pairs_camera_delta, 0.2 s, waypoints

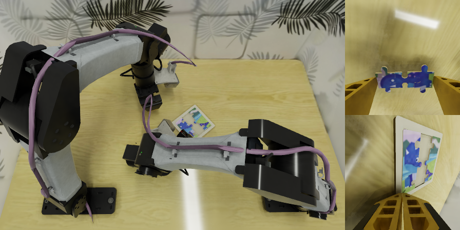R 56 86 632, 43 -15 89, 56 -73 -40, 0. L -81 -68 660, -2 39 92, 33 87 -36, 82. Camera 633, 1 -37 -93

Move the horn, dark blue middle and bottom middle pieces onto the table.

R: position x=+0 y=+0 z=+0 | L: position x=-29 y=+7 z=-2 rotation rx=+1.5 ry=+4.7 rz=+9.2 grip=+1
